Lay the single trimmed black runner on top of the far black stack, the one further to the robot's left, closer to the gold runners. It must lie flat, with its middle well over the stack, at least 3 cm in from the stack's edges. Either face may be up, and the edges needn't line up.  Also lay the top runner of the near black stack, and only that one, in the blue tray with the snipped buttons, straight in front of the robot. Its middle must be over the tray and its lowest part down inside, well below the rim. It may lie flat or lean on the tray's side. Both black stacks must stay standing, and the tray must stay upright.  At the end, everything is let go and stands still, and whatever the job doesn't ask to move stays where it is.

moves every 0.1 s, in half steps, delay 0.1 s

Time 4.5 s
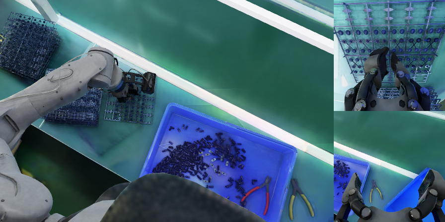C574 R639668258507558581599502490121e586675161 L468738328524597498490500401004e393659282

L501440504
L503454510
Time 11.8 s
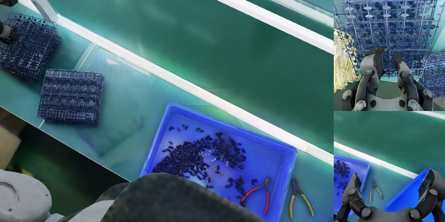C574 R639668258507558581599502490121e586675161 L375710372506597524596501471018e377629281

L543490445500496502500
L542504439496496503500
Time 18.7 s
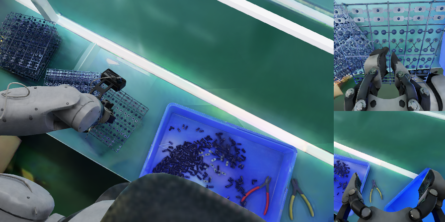C574 R639668258507558581599502490121e586675161 L458713306515597520578501438004e374630277

L558504471498534498498e524574505
L558502471498534498498e529570508
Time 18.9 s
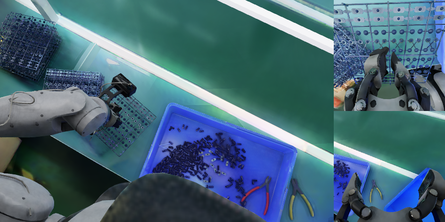C574 R639668258507558581599502490121e586675161 L464713303517597517569501428004e376637278

L558502473500534498498
L556504475500534500498
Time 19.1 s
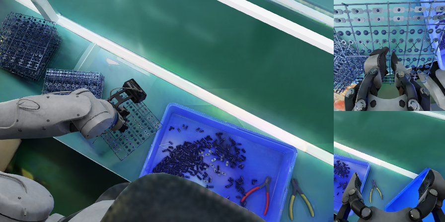C574 R639668258507558581599502490121e586675161 L469713300519597515559501420004e379643278

L558506475498534500498
L558504475500534498498
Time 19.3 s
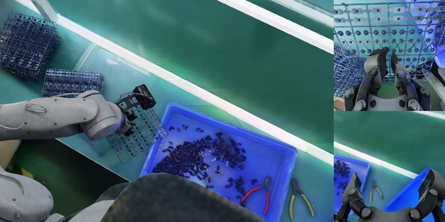C574 R639668258507558581599502490121e586675161 L475713297521597512549500413004e383648280

L558504473500534498498e541526527
L556504473500534500498e544518532
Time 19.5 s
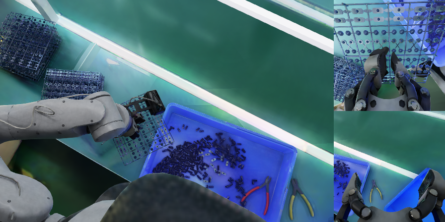C574 R639668258507558581599502490121e586675161 L481714294523597510538500407004e387652283

L556504475500532500498
L556504475500532500498
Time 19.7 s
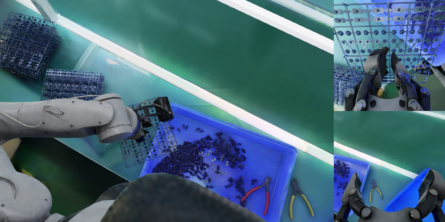C574 R639668258507558581599502490121e586675161 L486714292524597507526501403004e392654285

L560504471500534500498
L567504468500538498498e562512534
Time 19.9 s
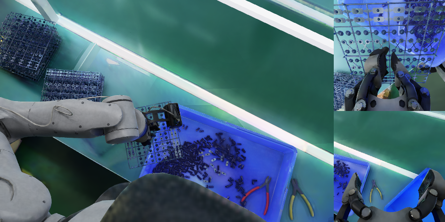C574 R639668258507558581599502490121e586675161 L491714289524597504514501401004e397656288

L569504466498536498498e568504539
L566504470500534500498
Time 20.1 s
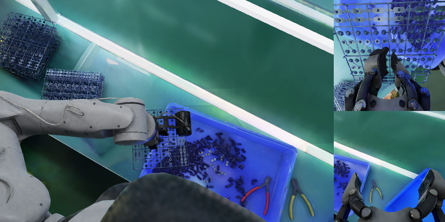C574 R639668258507558581599502490121e586675161 L498714286525597500501500400004e404658291

L568506468500534500498
L569506466500532500498
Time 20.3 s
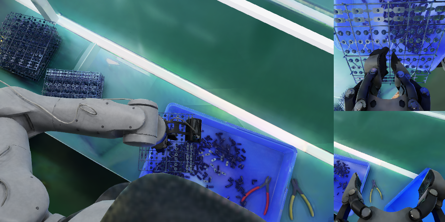C574 R639668258507558581599502490121e586675161 L505715282525597497488500401004e411659293

L567510468500526500498e577494528
L567516468500522500498e575484530
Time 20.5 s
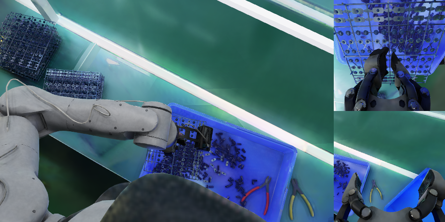C574 R639668258507558581599502490121e586675161 L512716279525597494479500402004e418660295

L560526471502514502498
L558534469
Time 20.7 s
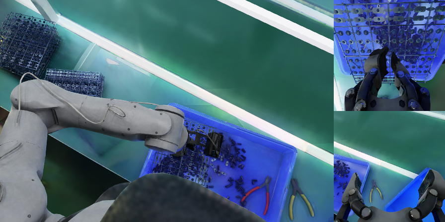C574 R639668258507558581599502490121e586675161 L518718276524597494473500404004e425660297

L548544474
L535548480e538498503
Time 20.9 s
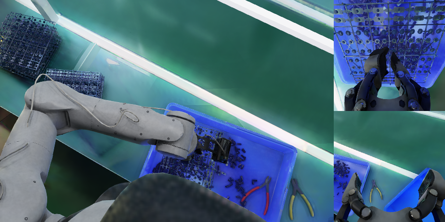C574 R639668258507558581599502490121e586675161 L523721274524597494473501404004e431661297

L520542484e527490507
L511534495
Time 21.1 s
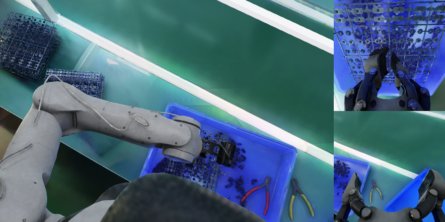C574 R639668258507558581599502490121e586675161 L525726272524597493473500404004e434661297

L507532495
L504530497
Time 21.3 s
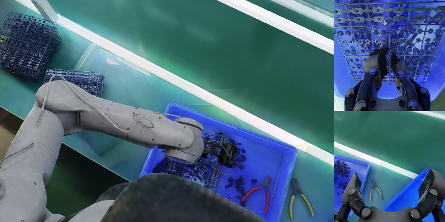C574 R639668258507558581599502490121e586675161 L526729273524597494473501404004e435661297

L503526492e508494503
L501520494e507490507
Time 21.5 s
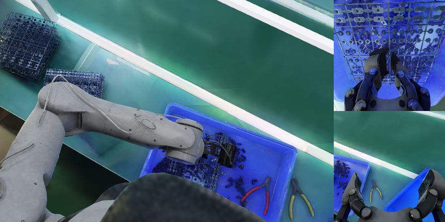C574 R639668258507558581599502490121e586675161 L527731272524597493473500404004e436661297

L500514498
L502514498
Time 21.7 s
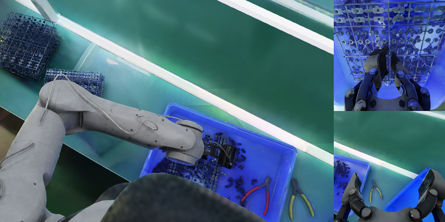C574 R639668258507558581599502490121e586675161 L527732272524597493473500404004e436660297

L502514496
L500514496
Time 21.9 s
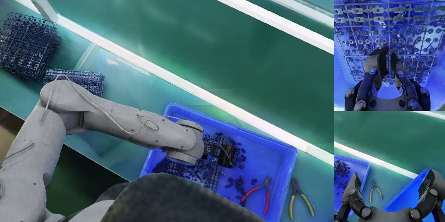C574 R639668258507558581599502490121e586675161 L527733272524597494473500404004e436660297

L501514494
L501510494500500500516e505492505
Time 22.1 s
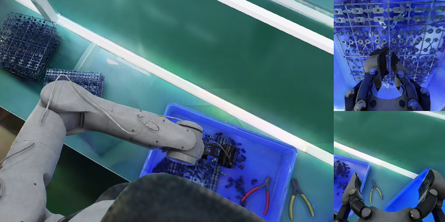C574 R639668258507558581599502490121e586675161 L527734272524597494473500404004e437660297

L501506494500500500515e505490507
L500504500500502500512
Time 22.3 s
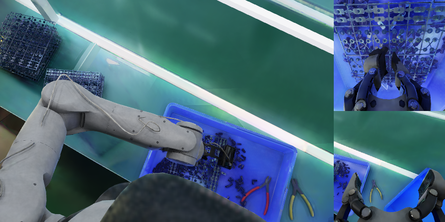C574 R639668258507558581599502490121e586675161 L527735272524597494473500404015e437660297

hold
hold
